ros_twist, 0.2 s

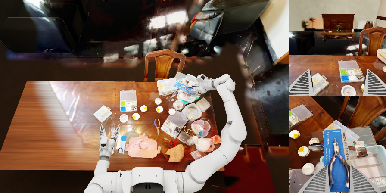R 651 -377 280, 31 36 -88, 78 -62 2, 46. L 345 256 278, 94 -1 -35, -1 -100 1, 119. Camera 50 21 1415, 42 -1 -91, 0 -100 1

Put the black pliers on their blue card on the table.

right_twist: {linear: {x: -0.009, y: 0.004, z: -0.008}, angular: {x: 0.00, y: 0.00, z: 0.00}}
right_gripper: {position: 0.038}
left_twist: {linear: {x: 0.000, y: 0.000, z: 0.000}, angular: {x: 0.00, y: 0.00, z: 0.00}}
left_gripper: {position: 0.119}
